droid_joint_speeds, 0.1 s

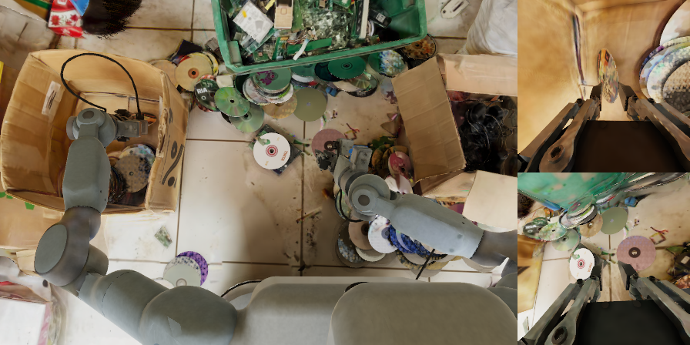R joints -41 52 -40 101 88 -7 46, 420 -47 134, 53 26 -81, -1 -95 -31, 28. L joints 34 -37 14 -52 28 -11 43, 519 530 94, 34 -1 -94, -94 4 -34, 27. Camera 136 131 1347, 18 1 -98, 0 -100 -1

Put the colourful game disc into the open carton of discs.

[0.00, 0.00, 0.00, 0.00, 0.00, 0.00, 0.00, 0.73, 0.12, -0.05, 0.02, 0.10, 0.02, -0.05, -0.19, 0.70]
